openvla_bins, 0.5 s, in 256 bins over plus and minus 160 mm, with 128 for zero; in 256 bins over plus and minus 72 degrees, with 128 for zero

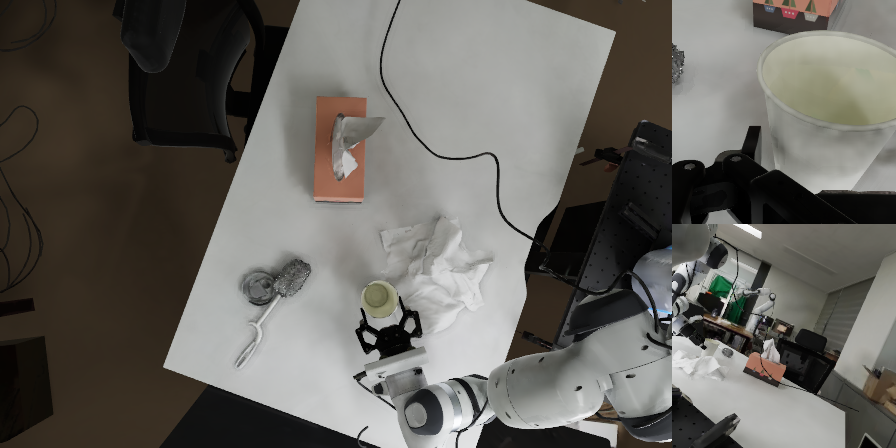R 106 188 1197, -27 -85 44, 95 -31 -1, 88. Camera 1269, 0 -5 -100

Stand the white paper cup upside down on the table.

123 114 130 128 128 128 255
